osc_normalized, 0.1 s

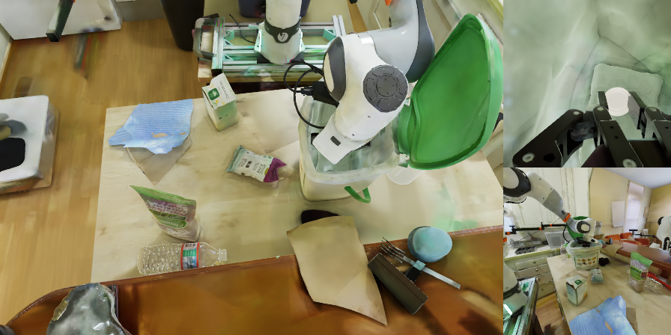R 509 99 72, -26 0 -97, 4 100 -1, 28. Camera 923 -102 779, -46 0 -89, 1 100 -1

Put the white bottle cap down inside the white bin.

[0.001, 0.004, -0.003, 0.003, -0.001, -0.003, 0.06]
